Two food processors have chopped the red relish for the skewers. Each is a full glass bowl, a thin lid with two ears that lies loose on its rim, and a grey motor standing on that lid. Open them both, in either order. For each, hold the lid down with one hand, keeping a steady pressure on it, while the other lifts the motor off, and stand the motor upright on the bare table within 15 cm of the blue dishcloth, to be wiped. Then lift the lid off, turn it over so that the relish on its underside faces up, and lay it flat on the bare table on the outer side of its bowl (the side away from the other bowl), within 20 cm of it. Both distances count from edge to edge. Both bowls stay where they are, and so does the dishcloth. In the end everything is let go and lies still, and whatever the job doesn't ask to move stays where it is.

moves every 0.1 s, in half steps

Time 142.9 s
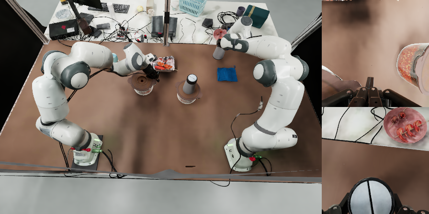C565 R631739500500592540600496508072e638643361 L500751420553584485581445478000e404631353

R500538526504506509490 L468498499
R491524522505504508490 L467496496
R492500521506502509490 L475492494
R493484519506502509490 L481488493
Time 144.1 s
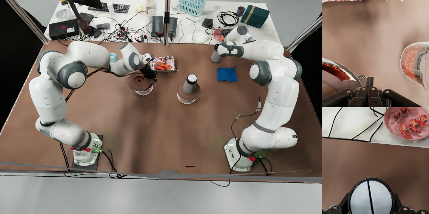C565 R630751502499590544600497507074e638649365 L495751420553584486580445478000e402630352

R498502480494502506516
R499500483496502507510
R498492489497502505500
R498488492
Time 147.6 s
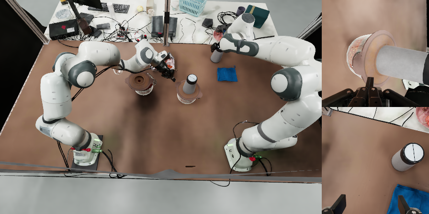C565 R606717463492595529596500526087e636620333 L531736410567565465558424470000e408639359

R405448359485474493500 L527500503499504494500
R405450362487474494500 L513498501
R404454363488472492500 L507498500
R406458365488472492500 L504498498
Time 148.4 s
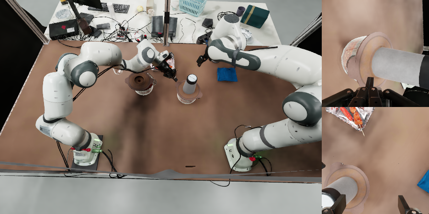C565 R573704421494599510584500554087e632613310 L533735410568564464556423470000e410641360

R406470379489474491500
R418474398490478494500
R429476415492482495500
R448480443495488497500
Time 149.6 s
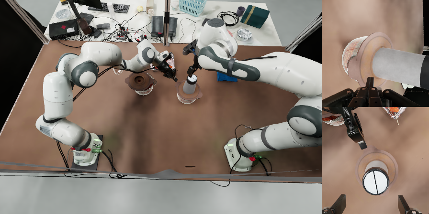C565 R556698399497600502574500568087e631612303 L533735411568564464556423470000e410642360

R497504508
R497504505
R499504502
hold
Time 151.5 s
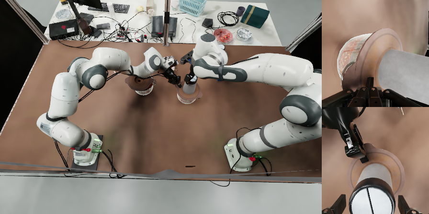C565 R556721400498600499576502565087e628614312 L542749405567564462557423471000e417651363

R500514504507498500500 L501524510
R500508504507498500500 L501524510
R500508504507498500460 L501524510
R500508504506500502460 L501524510
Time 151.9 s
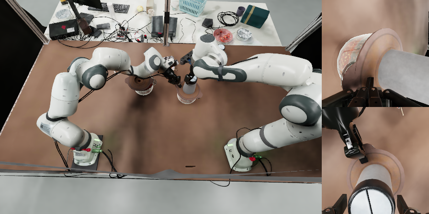C565 R556722401498600500575501566080e628614312 L542749406567564462557423471000e417651363

R502508501506500502460 L501524510
R503506499504500500460 L501524510
R504506498502500501460 L498524506
R504506498502500501460 L498524503
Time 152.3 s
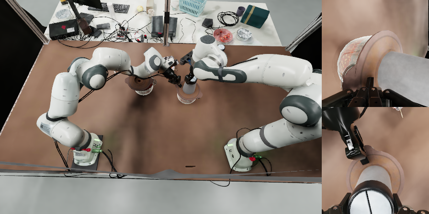C565 R555722401498600502575500566072e628614312 L543749406567564463557423470000e417651363

R504506498500500500460 L496524502
R504506498 L496524502
R504506498 L496524502
R504506498 L496524502
R504506498 L496524502
R504506498 L496524502
R504506498 L496524502
R504506498 L496524502
R504506498 L496524502
R504506498 L496524502
R504506498 L496524502
R504506498 L496524502
R504506498 L496524502
R504506498 L496524502
R504506498 L496524502
R504506498 L496524502
R504506498 L496524502
R504506498 L496522502
R502492501 L496524502
R498478506 L496524502
R498454506 L496524502
R498432506 L496524502
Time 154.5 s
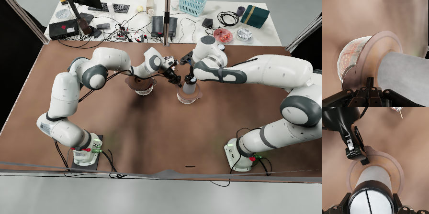C565 R555722401497600503575500566072e628614311 L543749407567564463556423470000e417651363

R512400519498502499490 L496524502
R524370534500504500490 L494522501
R557390574500512500490 L494522501
R589422606500516500490 L494522501
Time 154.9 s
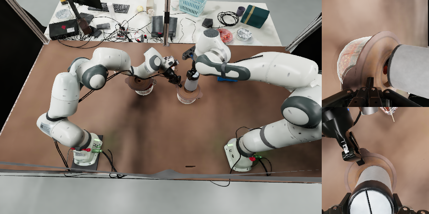C565 R559714406498600504578499562072e629613311 L543749407568564464556423470000e417651363

R612462626499518502490 L494522501
R620490635497518501490 L494522501
R614510641497518501490 L494522501
R603518648499518502490 L494522501
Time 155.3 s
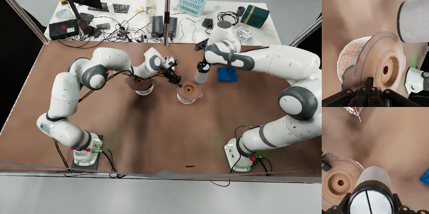C565 R580718423500600503585499552072e631615318 L543749407568564464556423470000e417651363

R593524652501516503490 L496506502
R589528654501516503490 L496490502
R585532649501514503490 L495464508
R583538642501514503490 L494438513
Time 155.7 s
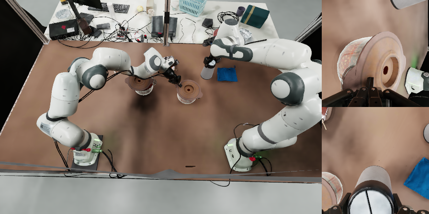C565 R596728441500600502590499543072e633620332 L543748407568564464556423470000e417651363

R560548618502510504490 L477438525501498503500
R540558594502506504490 L459440535501496506500
R516558565 L440454538500494507500
R502556546 L431466537497494508500
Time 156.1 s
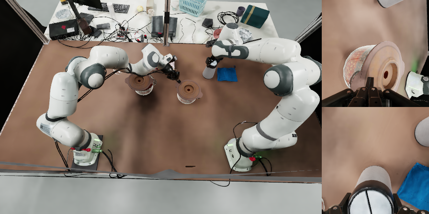C565 R603743450499600502593500538072e634626343 L539745415569565468558424470000e415650364

R496534536 L429482526497496508500
R496514533 L434492518496498510500
R499500528 L450502501496500507500
R501492524 L467508489497502505500
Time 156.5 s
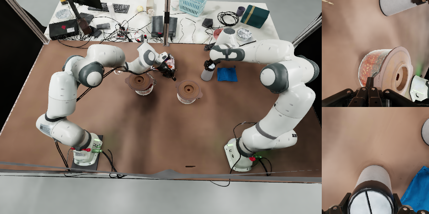C565 R602751451498600502592501538072e634629348 L532748420568567471561426472000e412649365

R502494515 L481510481
R505502508 L494514480
R506502506 L505506482
R507502504 L515498481
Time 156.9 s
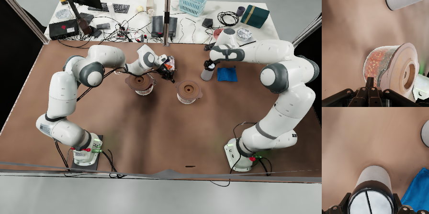C565 R602751452498600503592501539072e634629348 L531753418567568469562427472000e413650365

R507502504501498498516 L523488482
R507502504498498499516 L529482480
R507502504498498499516 L531478482
R506500506498498499510 L532476483
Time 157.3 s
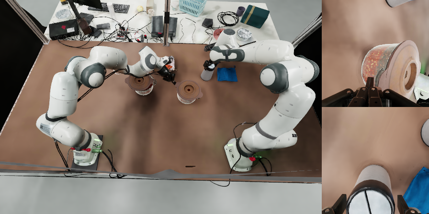C565 R603752451498600503592500539086e634629348 L533754416566568469562427471000e414651365

R503498507 L533476485
R500496507 L533476485
R497494505 L528476489
R497494505 L523476493
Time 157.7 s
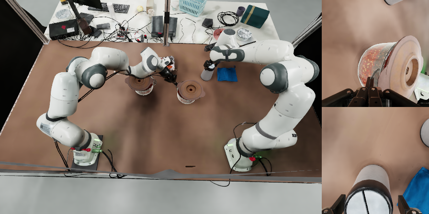C565 R603752452499600503592500539087e633630348 L536754414566569469562427470000e416651364

R497496505 L518474497
L514474500
L512476500
L507482497
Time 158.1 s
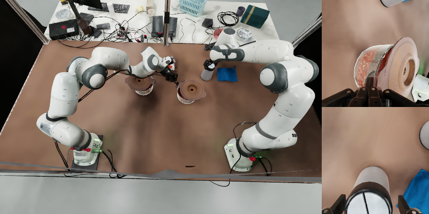C565 R603751453498600504592500540087e633630348 L538752414567568470562427471000e416651364

L502490497
R500500496 L499496494
L496498495
L496498495
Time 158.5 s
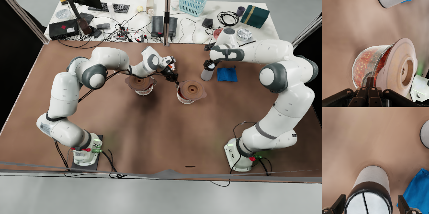C565 R603751452499600503592500540087e633630348 L538751414567568470561426472000e416651364

L496498495
L496498495
L495498497
L495498497
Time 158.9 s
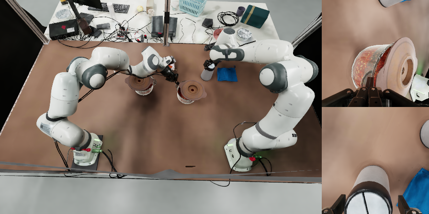C565 R603751452499600503592500540087e633630348 L538751414567567469561426472000e416651364

L496498500
L496498500
L496498500
L494498501
L494500501
L496500500
L496502500
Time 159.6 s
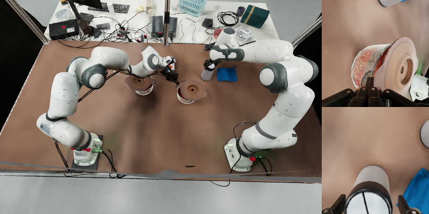C565 R603751452499600503592500540087e633630348 L538751414567567469561426472000e416651364

L497502498
L497502498
L497502498
R501482498 L493488500
R501468498 L491472504
R502434497 L481440507
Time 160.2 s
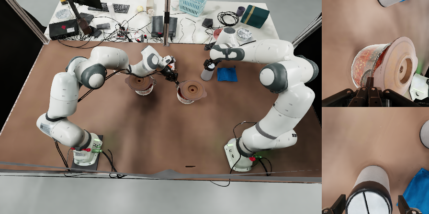C565 R603751452498600502592500539087e633630348 L538750414567567469561426472000e415650364

R502404494 L474414512
R501372477500504507500 L434404510499494497500
R499352457500506514500 L399404509498490496500
R498368413496514533500 L363416503497484493500
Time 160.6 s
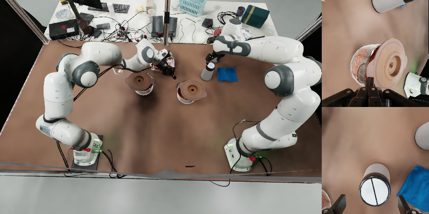C565 R601732450493600502593506537087e634624340 L529736418568567471561426474000e408640360

R500392377493522548500 L342428495496482491500
R505428347492526557500 L332438488499482487500
R511454329491530558500 L331444483500482488500
R511480322491532558484 L331450483501480487500
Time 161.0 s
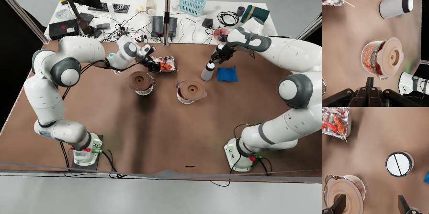C565 R598719433461592499589538525086e638616322 L504727420574563476560422482000e395627351

R512498321491532558484 L333456484501480487500
R514520322491532558466 L334466485501480487514
R514538324490534557475 L334476489503480488509
R513556330491534556460 L333488494504480486514
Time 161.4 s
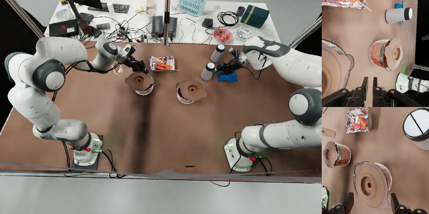C565 R596720410432573502573568509061e639612305 L478723419579558483558419489011e386618339

R514568336489534555466 L337496496504478486505
R514566355490530546475 L342510499502478485517
R514560374491526540484 L345518501502478485511
R511546405493520529493 L352524506505480484512
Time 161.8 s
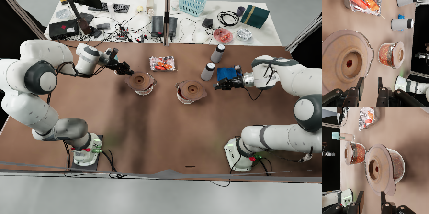C565 R595728391415552509552585498031e640611298 L451726419584554491554416497028e380615332

R511534427494516520500 L357528509505480484500
R511522453496512510500 L377524512506482487500
R512514470496508502500 L394520513506484487500
R513510480496506500500 L427514515506488490500
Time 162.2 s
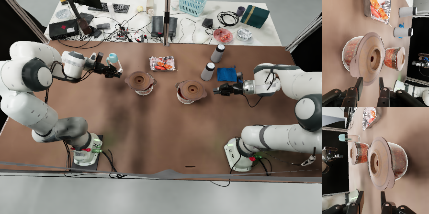C565 R595731385412546512546589495031e641611298 L430731418587550499550413502032e375615332

R513508482497504498500 L450510516505492492500
R515510484495504497500 L478506517506496494500
R515512484495504497500 L495504516507500497500
R515510484495504497500 L504504517507500497500
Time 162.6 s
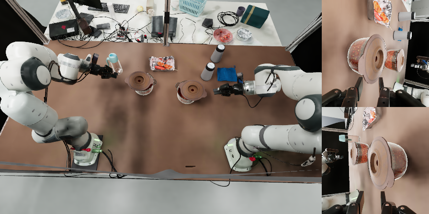C565 R596731385412546513545589494031e641611297 L424731418588548501548412504032e374615332

R511508486 L505502518507502497500
R506506490 L505502518507500497500
R503504495 L505504518507500497500
R501504498 L505504518
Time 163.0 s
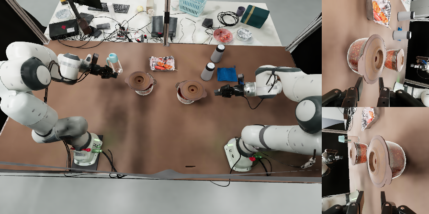C565 R597731383412546514545589493031e641611295 L425731418588548502548412502032e374615332

R502504501 L504504517
R502504501 L503502514
R501504503 L502500511
R501504503 L502500508
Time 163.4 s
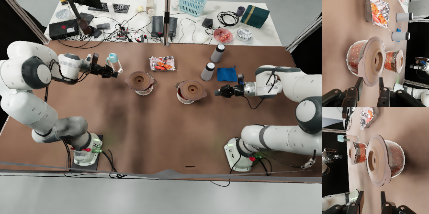C565 R597731383412546513546589492031e641611295 L425732420588547503547412501032e373616333

R500504504
R500502504
hold
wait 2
R498510506502500508500 L502512497500500493500
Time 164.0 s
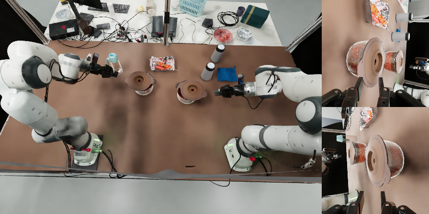C565 R597732383413547513547588492031e641611296 L425732421589546503546411501032e373616335

R499522509504498517500 L505524496501498484500
R499538513505498529500 L507548493502496463500
R499552521508498543500 L506568490503494447500
R501562529507500552500 L505582492504492438500
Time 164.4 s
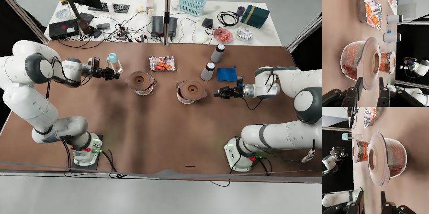C565 R596734382409541512540591494031e642612303 L428735420593535505535406500032e371619341

R505572534508500555500 L505590496504490434500
R499576539509502553500 L517570506504492448500
R493576541510502551500 L531548515504496464500
R478562538509502541500 L540522519503498481500
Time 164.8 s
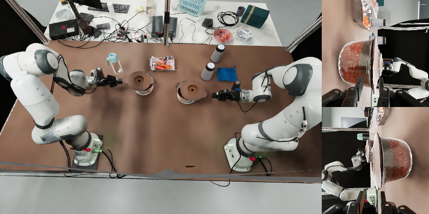C565 R595744384402516511516599496031e649621334 L431749418599508510508400501032e362634361

R469546535508504531500 L546500517502500489500
R459526531507504519500 L545488512502502494500
R457508527509504513500 L542488505
R459496524506504509500 L527492503
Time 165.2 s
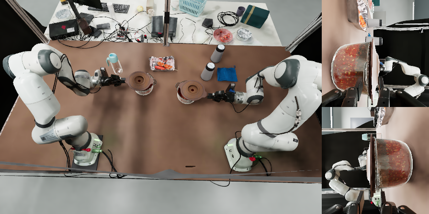C565 R590749387401508510507600497031e651629346 L437748420599504510504400500032e363636364

R461494520507504507500 L513498501
R473496513507506504500
R484500511505506503500
R492502509505506503500 L498502499502500501468
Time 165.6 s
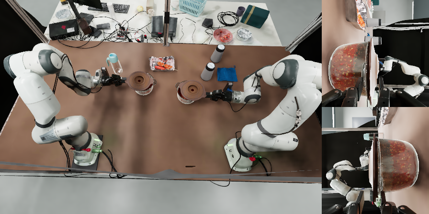C565 R586748388401506510506600498031e649629347 L439748420599504509504400499030e364636364

R497502508505506503500 L498502499502500501468
R497504508505506503500 L498502499500500500471
R497504508505506503500 L498502499499500502482
R497504505505504503500 L498502499499500502492
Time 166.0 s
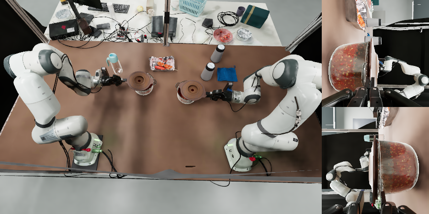C565 R586748389401506512506600499031e649629347 L439748420599504509504400499003e364636364

hold
hold
hold
R502498501
